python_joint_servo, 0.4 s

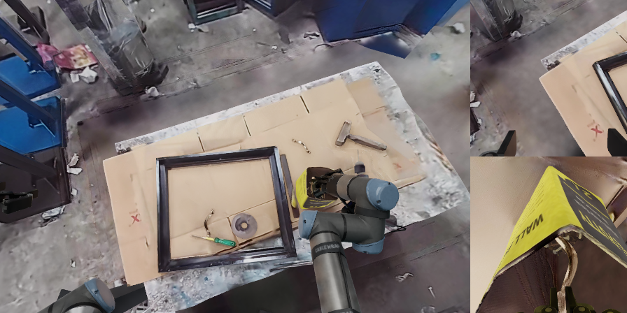R joints -82 -110 -105 -36 107 139, 647 -350 137, 27 34 -90, -78 62 0, 11. L joints -45 -54 -110 -86 71 42, 374 445 414, 46 0 -89, -1 -100 0, 87. Camera 352 -117 1098, 32 7 -95, 22 -98 0
right.servo_j([-1.435, -1.915, -1.831, -0.625, 1.876, 2.427])
right.gripper.move(0.011)
left.servo_j([-0.784, -0.939, -1.927, -1.500, 1.239, 0.733])
left.gripper.move(0.087)

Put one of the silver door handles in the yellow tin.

right.servo_j([-1.435, -1.916, -1.829, -0.628, 1.876, 2.426])
right.gripper.move(0.025)
